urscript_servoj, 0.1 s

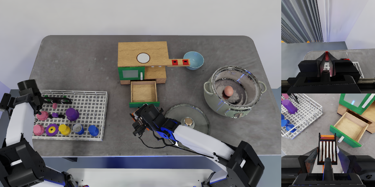R joints 49 92 58 -18 5 6, 288 -4 88, 44 39 -81, 65 -76 -1, 60. L joints 21 93 67 -36 -46 -55, 297 551 155, 2 79 -61, 100 -3 -1, 8. Camera -4 8 915, 46 -1 -89, 0 -100 1
servoj([0.8545, 1.6089, 1.0142, -0.3068, 0.0896, 0.1094]) # right
rq_move(83) # right
servoj([0.3659, 1.6163, 1.1735, -0.6319, -0.8055, -0.9521]) # left
rq_move(231) # left

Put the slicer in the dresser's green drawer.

servoj([0.8236, 1.6379, 1.2088, -0.5058, 0.1783, 0.2473]) # right
rq_move(200) # right
servoj([0.3662, 1.6058, 1.1736, -0.6293, -0.8146, -0.9498]) # left
rq_move(255) # left
